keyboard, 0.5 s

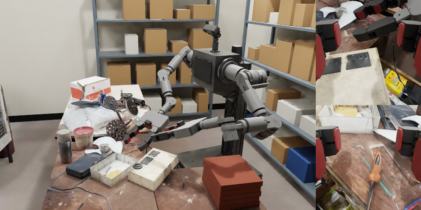R -154 825 1545, -57 38 -73, -80 -6 60, 106. L 18 711 1452, -68 45 58, 66 4 75, 106. Camera 889, 0 34 94, 100 0 0

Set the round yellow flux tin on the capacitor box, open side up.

R> d26 r56 w22
